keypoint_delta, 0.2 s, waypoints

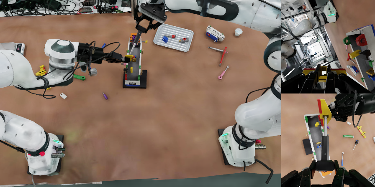R 8 796 726, -40 91 -11, -89 -36 27, 48. L -62 849 578, 96 26 -1, -24 89 39, 20. Camera 1221, 0 90 43, 100 0 0

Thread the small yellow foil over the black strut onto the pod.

R500500500465486510536514489 L502499504504483492495517507
